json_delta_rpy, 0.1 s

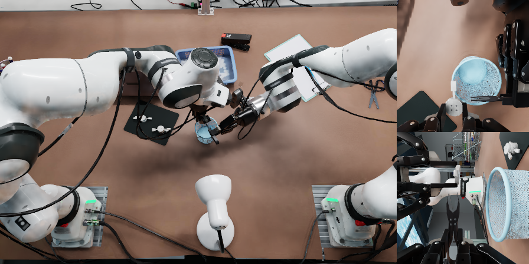R 248 -13 154, -49 87 1, 0 1 -100, 17. L 314 50 162, -3 8 -100, -88 -48 -1, 27. Camera -46 29 1028, 32 2 -95, -1 -100 -2

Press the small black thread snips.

{"right": {"position": {"x": -0.4, "y": -0.1, "z": -0.2}, "grip": 0.18}, "left": {"position": {"x": -0.2, "y": 0.3, "z": 0.4}, "grip": 0.00}}
